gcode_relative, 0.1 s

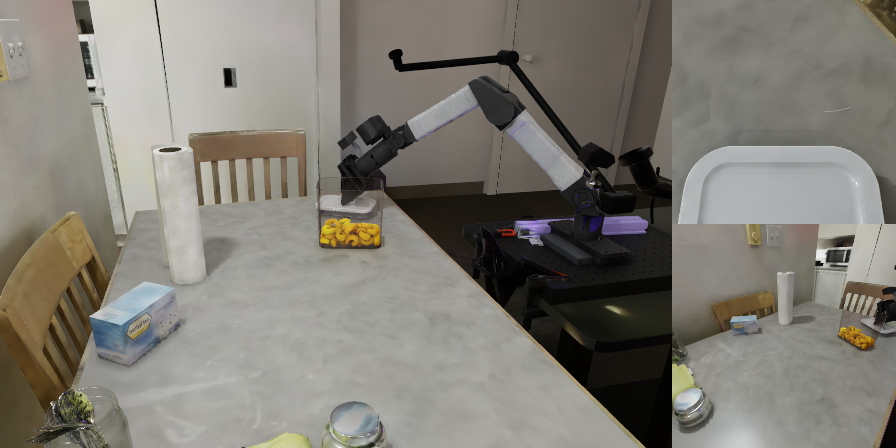R 473 -387 43, 67 -37 -64, -48 -88 0, 46. Camera 823 933 519, -22 -90 -37, -97 24 -1

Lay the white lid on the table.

G91 G1 X0.5 Y-1.3 Z0.1 A-0.3 B-0.2 C-0.2 S64.3
